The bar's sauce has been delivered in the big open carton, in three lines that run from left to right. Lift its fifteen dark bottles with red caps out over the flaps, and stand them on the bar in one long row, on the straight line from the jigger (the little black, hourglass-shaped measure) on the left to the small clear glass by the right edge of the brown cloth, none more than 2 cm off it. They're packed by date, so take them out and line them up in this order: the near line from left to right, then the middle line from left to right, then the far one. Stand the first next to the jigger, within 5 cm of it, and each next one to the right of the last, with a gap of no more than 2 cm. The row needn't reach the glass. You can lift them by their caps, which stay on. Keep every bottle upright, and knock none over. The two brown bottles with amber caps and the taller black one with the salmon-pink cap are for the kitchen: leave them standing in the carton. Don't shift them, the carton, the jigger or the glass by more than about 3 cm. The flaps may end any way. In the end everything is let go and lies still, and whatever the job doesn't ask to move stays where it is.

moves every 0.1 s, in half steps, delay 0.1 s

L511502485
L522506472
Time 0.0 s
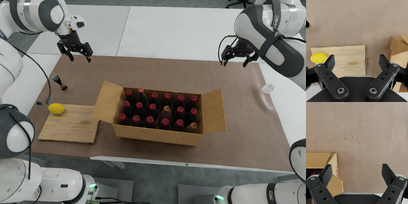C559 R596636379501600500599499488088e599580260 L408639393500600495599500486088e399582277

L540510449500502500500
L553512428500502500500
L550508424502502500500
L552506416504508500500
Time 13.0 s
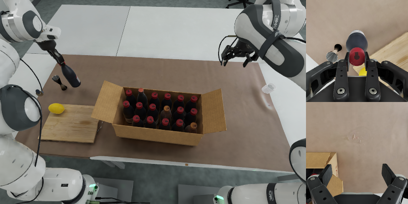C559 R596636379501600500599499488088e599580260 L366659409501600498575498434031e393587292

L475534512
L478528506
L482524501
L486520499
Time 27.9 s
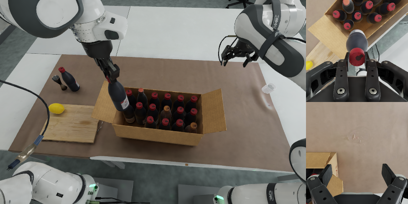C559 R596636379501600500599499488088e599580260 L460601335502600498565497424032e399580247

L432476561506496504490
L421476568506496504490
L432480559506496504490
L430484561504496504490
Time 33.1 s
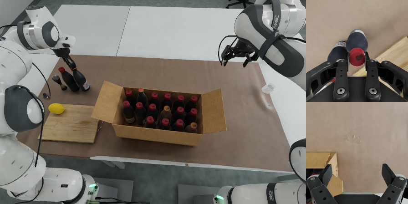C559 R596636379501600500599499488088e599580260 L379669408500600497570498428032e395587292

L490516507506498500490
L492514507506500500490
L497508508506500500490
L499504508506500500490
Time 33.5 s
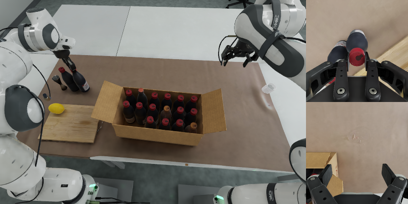C559 R596636379501600500599499488088e599580260 L378671408500600497570498428032e395587292

L501500508508498499490
L503498508508498499490
L503498508506498500490
hold
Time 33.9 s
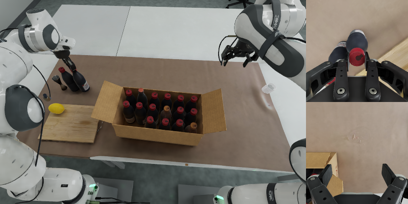C559 R596636379501600500599499488088e599580260 L377671409500600499570499429032e395587292

L502496500
L504496498
L504496496
L504496496
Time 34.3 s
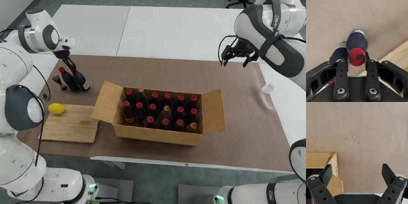C559 R596636379501600500599499488088e599580260 L377671410500600499570500429032e395587292

L504496496
L502496496
L502498496
hold
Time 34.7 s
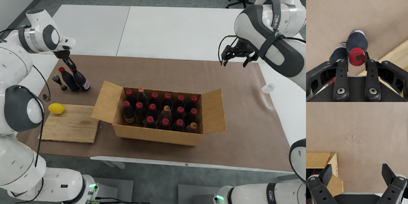C559 R596636379501600500599499488088e599580260 L378671409500600500570500429032e395587292

hold
hold
hold
hold
L500500502500500500540
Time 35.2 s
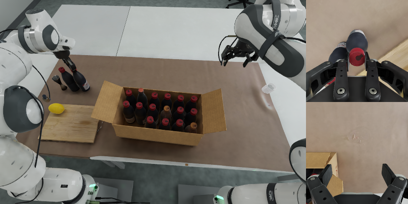C559 R596636379501600500599499488088e599580260 L378671409500600500570500429032e395587291

L498500502500500500540
L498490502500500500540
L498480500500500500540
L506458496498500500537
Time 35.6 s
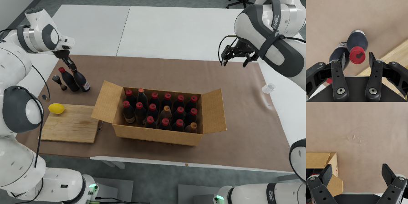C559 R596636379501600500599499488088e599580260 L378669409500600501570501429062e395586290

L511438491498500500525
L542428469496500500513
L570426449
L583444436494502500500
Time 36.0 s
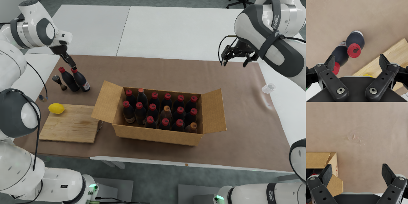C559 R596636379501600500599499488088e599580260 L383658407501600503571501429087e396584285

L583466432494504502500
L573486428494504504500
L546504440492502507500
L542508439492502507500
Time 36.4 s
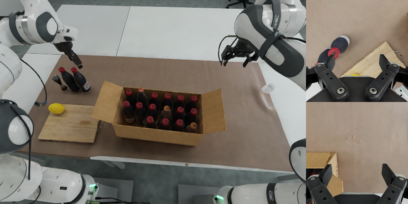C559 R596636379501600500599499488088e599580260 L397651399504600503570499428087e397582277

L544508439493502509500
L553506434495502508500
L542506443495502510500
L544506441495502510500
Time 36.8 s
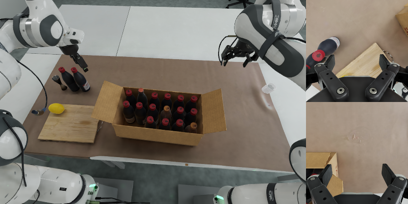C559 R596636379501600500599499488088e599580260 L407650392504600502569498428087e397580271

L544506439495502510500
L551508434495504510500
L538508445497504510500
L540508445497502510500
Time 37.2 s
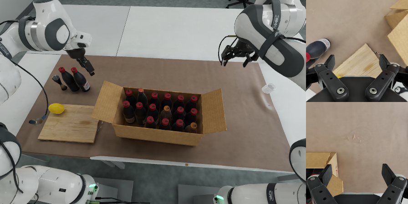C559 R596636379501600500599499488088e599580260 L417649384504600501569498427087e398579264

L542506443497502510500
L549506438497502510500
L538508449497502510500
L540508447497502510500
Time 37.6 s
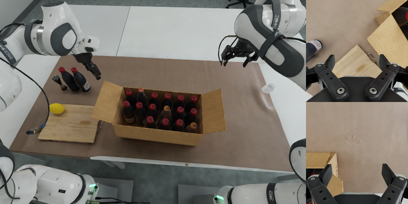C559 R596636379501600500599499488088e599580260 L426648377504600501568498427087e398579259

L544508445497502508500
L552508440497502508500
L540506449497502508500
L544506447498502506500
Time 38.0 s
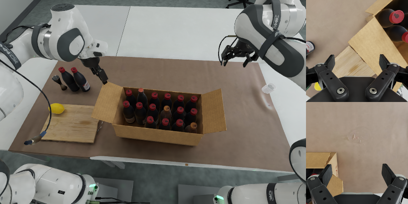C559 R596636379501600500599499488088e599580260 L435648370503600501567499426087e398579254

L548506444498502506500
L557506438496502506500
L546506448496502504500
L550508448
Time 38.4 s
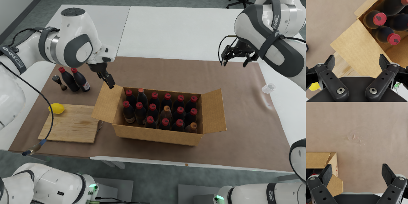C559 R596636379501600500599499488088e599580260 L444648363501600502567501425087e397579251

L554508446
L564508439496502502500
L550508448
L552508446
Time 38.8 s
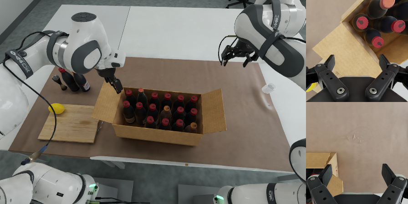C559 R596636379501600500599499488088e599580260 L454648356501600502566501425087e398579248

L554508446
L562508441
L548508450
L550510450496502502500
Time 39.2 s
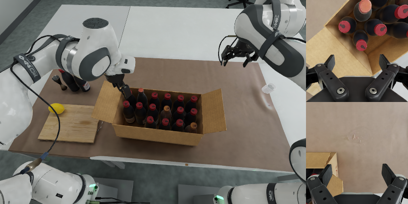C559 R596636379501600500599499488088e599580260 L464648348501600502566501424087e398580246

L554512448
L564514441
L551514452
L553516452
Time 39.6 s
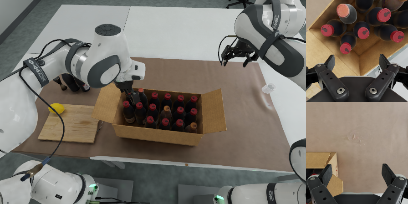C559 R596636379501600500599499488088e599580260 L473649340501600501565500424087e398580245

L557520454496502502500
L564524449
L553522462
L557534464
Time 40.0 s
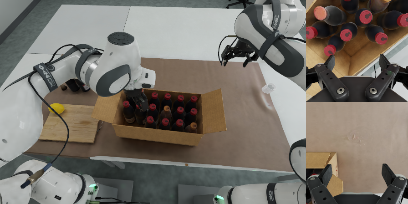C559 R596636379501600500599499488088e599580260 L482650332501600501564500423087e399580244

L562544465
L567552461
L554544474
L541554483
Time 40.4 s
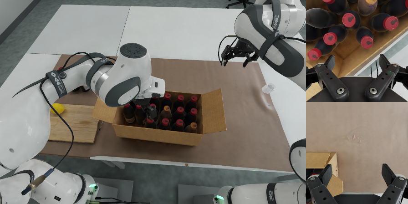C559 R596636379501600500599499488088e599580260 L490654326501600502564501423087e400580244

L528558494
L522564498
L520562497496502500500
L516546497
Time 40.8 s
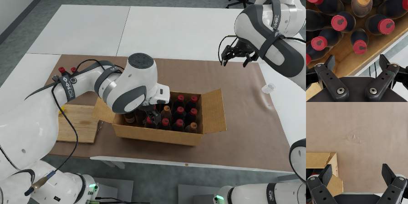C559 R596636379501600500599499488088e599580260 L492661325501600502564501423087e401580245

L514538497
L510532499
L510532501
L510534501
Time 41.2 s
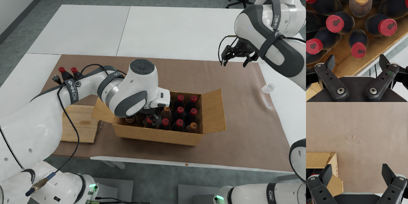C559 R596636379501600500599499488088e599580260 L493665325501600502564501423087e401580246

L510536501
L512536501
L512534499
L512528499
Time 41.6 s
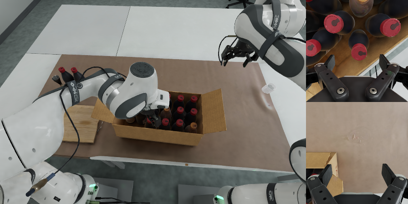C559 R596636379501600500599499488088e599580260 L492668325501600502564501423087e402580246

L512522499
L512516501
L512514501
L510512501
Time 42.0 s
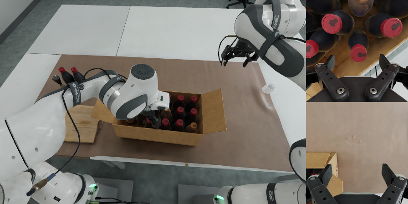C559 R596636379501600500599499488088e599580260 L493669324501600501564501423087e402580247

L508508503
L506502504
L504496504
L502492504
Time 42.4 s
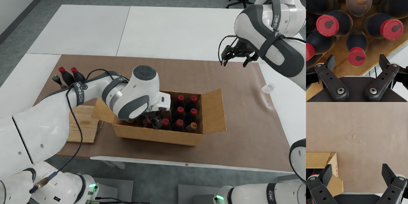C559 R596636379501600500599499488088e599580260 L494671324500600500564500423087e403580248

L502492504
L498494502
hold
L496500498
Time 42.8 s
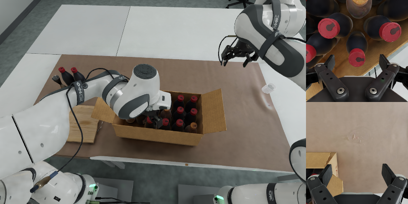C559 R596636379501600500599499488088e599580260 L494670325501600501564500423087e403580249

L496500498
L498500496
hold
hold
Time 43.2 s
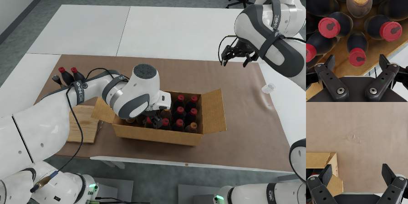C559 R596636379501600500599499488088e599580260 L494670325500600500564500423087e403580249

hold
hold
L500500500500500500460
L500500500500500500460
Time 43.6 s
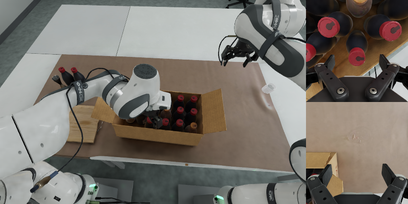C559 R596636379501600500599499488088e599580260 L494670325500600500564500423087e403580249

L500500500500500500460
L500500500500500500460
L500500500500500500460
L500500500500500500460
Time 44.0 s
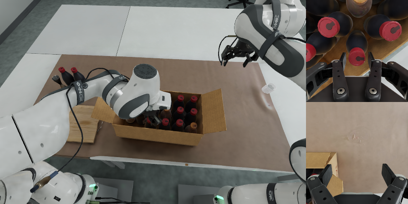C559 R596636379501600500599499488088e599580260 L494670325500600500564500423038e403580249

L500500500500500500462
L500500500500500500468
L500500500500500500468
L500500500500500500468
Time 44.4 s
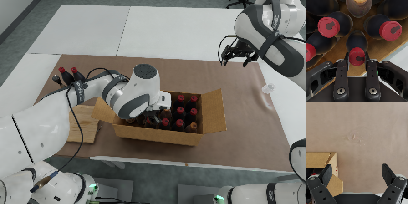C559 R596636379501600500599499488088e599580260 L494670325500600500564500423032e403580249

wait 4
L500484500
L500468500
L500430502
L502394504
L502356506
L501332508
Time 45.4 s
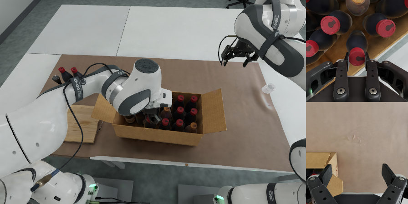C559 R596636379501600500599499488088e599580260 L494661324499600498563499423032e403580249

L496320506
L494318506506498498490
L492320505506496498490
L492322505506496500490
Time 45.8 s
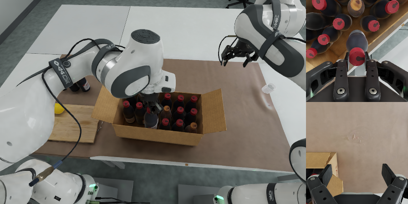C559 R596636379501600500599499488088e599580260 L495636323500600497563498423032e403579249

L489326513506496500490
L488330523506496500490
L476352556504496502490
L469370591506496502490
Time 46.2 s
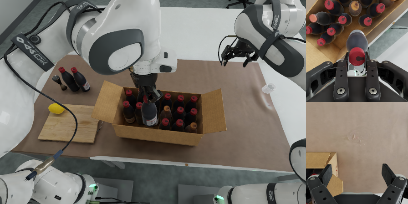C559 R596636379501600500599499488088e599580260 L492612322501600498564498423032e405579253

L462408613504496502490
L463438619
L461460617
L471472590
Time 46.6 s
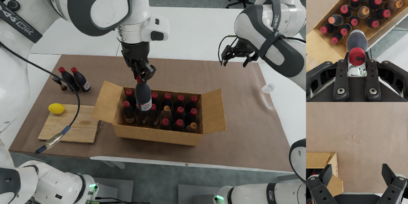C559 R596636379501600500599499488088e599580260 L487602336501600497566497425032e408580262

L466476585506502502490
L460478583508500503490
L451480590510500503490
L456480578508502503490
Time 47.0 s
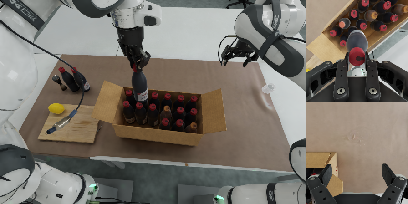C559 R596636379501600500599499488088e599580260 L482601347501600496567497426032e410581270

L454486580508502503490
L452492582508502503490
L447496590508502503490
L456494576508502503490
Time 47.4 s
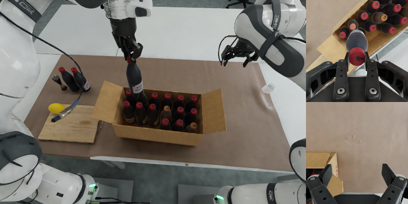C559 R596636379501600500599499488088e599580260 L476602357501600496567497426032e411582275

L454498578508502501490
L452500580508502503490
L444504588510502503490
L454500576510502503490
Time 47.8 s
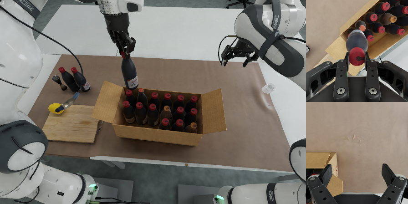C559 R596636379501600500599499488088e599580260 L469604367501600495568496427032e411584280

L452504578510502501490
L450508580510502503490
L442512587510502503490
L451508574510502503490
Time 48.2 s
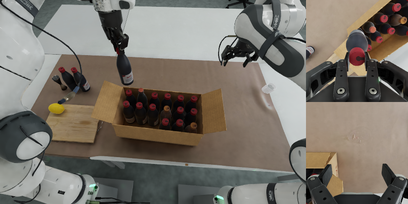C559 R596636379501600500599499488088e599580260 L462608376501600495568495427032e410585285

L449510574510502503490
L447514574512502503490
L440518579512502503490
L447514566512502503490
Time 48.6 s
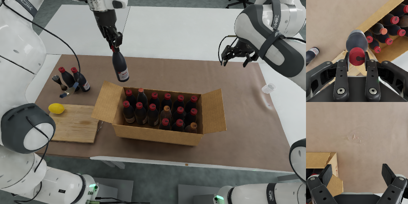C559 R596636379501600500599499488088e599580260 L456612385502600495569495427032e409586288

L443520562510502505490
L440526561510502505490
L433532563510502505490
L442526553508502505490
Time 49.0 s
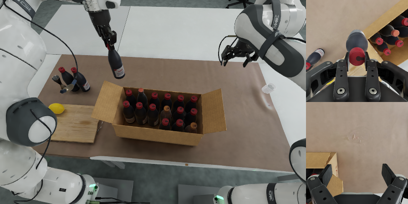C559 R596636379501600500599499488088e599580260 L448617393503600496569495428032e407588291

L437532547509502507490
L435536545509502507490
L429542547509502507490
L439534539508504505490
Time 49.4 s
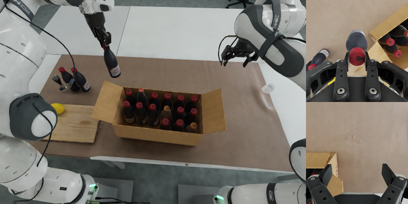C559 R596636379501600500599499488088e599580260 L440623400503600496570495429032e406588294

L436538535508504505490
L434542533508504505490
L428550531508502505490
L440540525508502505490
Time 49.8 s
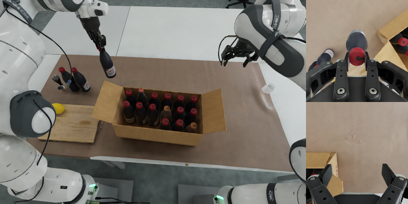C559 R596636379501600500599499488088e599580260 L431630405502600496570496429032e404589294

L437542519508504505490
L437544515508504505490
L429552513508504505490
L440540507508504505490
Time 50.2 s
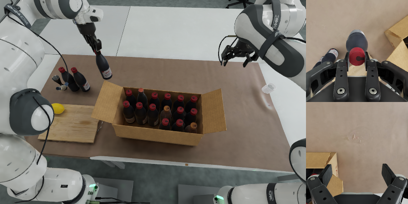C559 R596636379501600500599499488088e599580260 L423639409502600496571496429032e402589295

L438542499508504505490
L437544493508504503490
L431550491508504503490
L443538486508504503490
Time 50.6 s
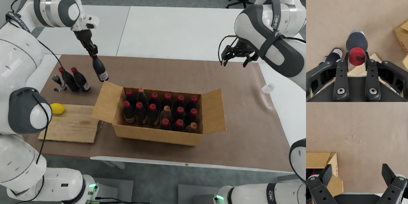C559 R596636379501600500599499488088e599580260 L414648411502600497571496430032e400588294

L445542484508504503490
L446546482508504503490
L444550480508504503490
L452540480506504502490
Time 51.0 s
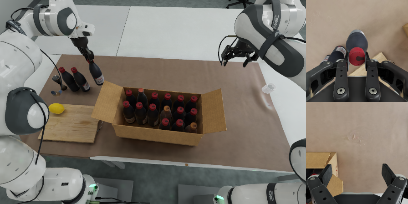C559 R596636379501600500599499488088e599580260 L407658411501600497572497430032e398588293

L456536481506504502490
L465528485508506501490
L471524486508506501490
L477520486508506501490
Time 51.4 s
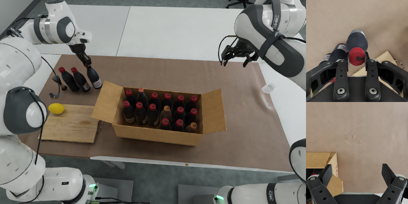C559 R596636379501600500599499488088e599580260 L401666410501600496572497430032e397587293

L479514486508504501490
L483508487508504501490
L485502489508506501490
L485500489508506501490
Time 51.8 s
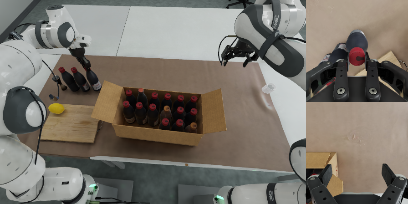C559 R596636379501600500599499488088e599580260 L399670410501600496572497431032e397587293

L485498491508506501490
L485500491508506501490
L487498491508506501490
L489496491508506501490
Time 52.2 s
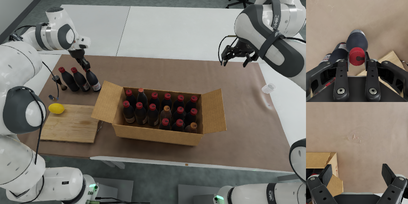C559 R596636379501600500599499488088e599580260 L398672410501600496572497430032e397587293

L491496491508504501490
L491496491508504501490
L491496491508504501490
L491496491506504502490
